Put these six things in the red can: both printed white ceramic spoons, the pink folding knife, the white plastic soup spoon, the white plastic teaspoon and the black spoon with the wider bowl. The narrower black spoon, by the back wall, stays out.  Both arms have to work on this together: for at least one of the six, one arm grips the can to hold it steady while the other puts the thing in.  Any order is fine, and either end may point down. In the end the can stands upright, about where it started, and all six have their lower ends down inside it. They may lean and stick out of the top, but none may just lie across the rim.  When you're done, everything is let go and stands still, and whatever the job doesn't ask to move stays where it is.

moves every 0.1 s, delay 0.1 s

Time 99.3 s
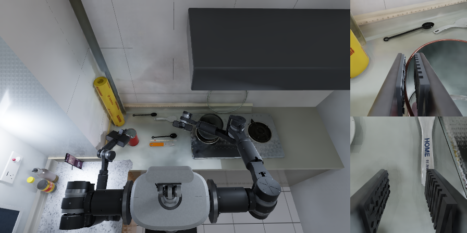C559 R523849440509588546596504473031e591758375 L413829418536546581591500460008e393826279

R504498503
hold
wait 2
R501510501e499506498
R502530500e495517494
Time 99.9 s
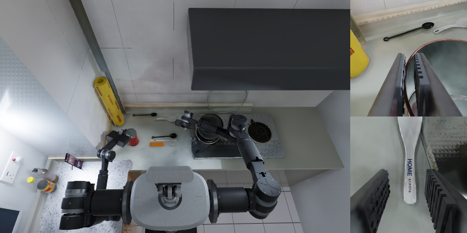C559 R526848443513587548596501474031e592757375 L413829418536546581591500460008e393826279

R502536497e494520492
R501521496e497512495
R500506498
hold
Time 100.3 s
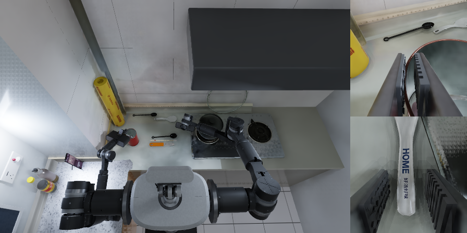C559 R527858442513587548596500474031e590762373 L413829418536546581591500460008e393826279

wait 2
R500501500
R500502500
R500502500
R500503499
R500503499
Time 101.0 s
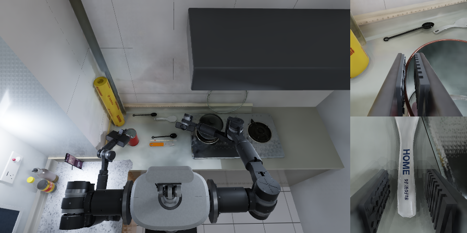C559 R527858443513587548596500474031e590762373 L413829418536546581591500460008e393826279

R500503500
R500503500
R500503500
R500503500
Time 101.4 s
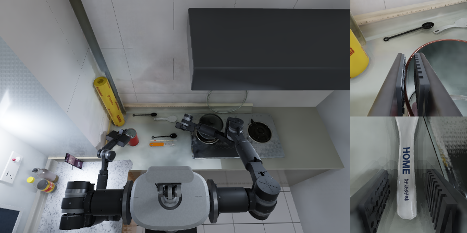C559 R527859443513587548596500473031e590763373 L413829418536546581591500460008e393826279

R500503499
R500503499
R500500500
R500500500
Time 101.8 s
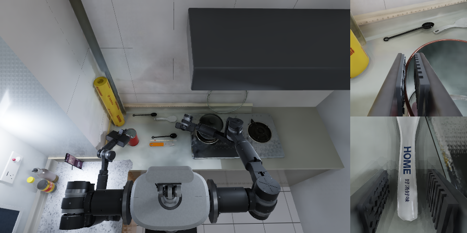C559 R527860443513587548597500474032e589763373 L413829418536546581591500460008e393826279

R500500499
R501499499
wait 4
R500500500500500500468
R500500500500500500468
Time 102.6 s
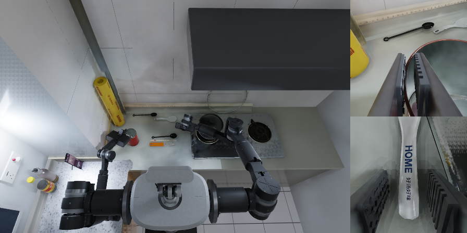C559 R527859443513587549597500474024e589763373 L413829418536546581591500460008e393826279

R500500500500500500483
R500500500500500500486
R500500500500500500486
R500500500500500500486
R500494500
R500487500
